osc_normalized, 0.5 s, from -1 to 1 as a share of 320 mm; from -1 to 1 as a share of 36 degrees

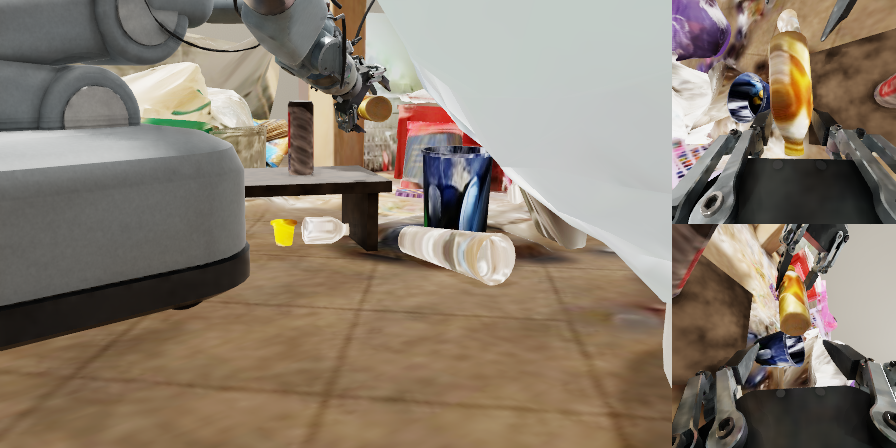R 408 -123 254, 88 27 -39, 46 -25 86, 90. L 479 -32 248, 6 -61 -79, -80 45 -40, 48. Camera -665 -1102 339, 69 70 -21, 71 -70 1

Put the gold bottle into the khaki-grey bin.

[-0.051, -0.185, -0.176, -0.117, 0.239, -0.099, -0.77, 0.112, 0.406, 0.028, -0.014, -0.025, 0.593, 0.89]
